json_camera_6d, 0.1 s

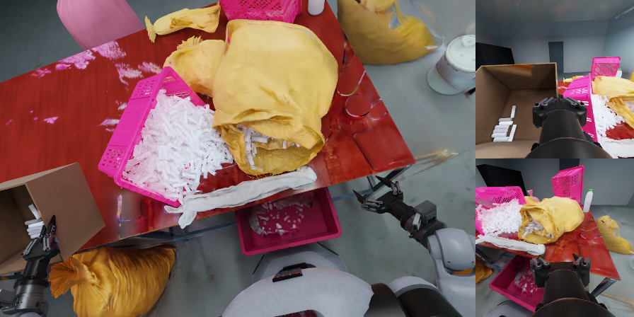R 429 85 854, -30 -46 84, 86 -52 2, 90. L -554 179 758, -13 -80 59, 97 -23 -10, 6. Camera 1056, -21 -33 -92
{"right": {"position": [0.429, 0.085, 0.854], "rotation": [-0.423, -0.721, -0.549, 0.856, -0.516, 0.019], "gripper": 0.090}, "left": {"position": [-0.554, 0.179, 0.758], "rotation": [-0.217, -0.553, -0.804, 0.968, -0.229, -0.104], "gripper": 0.006}}

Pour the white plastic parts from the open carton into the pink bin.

{"right": {"position": [0.429, 0.085, 0.854], "rotation": [-0.423, -0.721, -0.549, 0.856, -0.516, 0.019], "gripper": 0.090}, "left": {"position": [-0.544, 0.192, 0.740], "rotation": [-0.202, -0.535, -0.820, 0.974, -0.197, -0.112], "gripper": 0.000}}
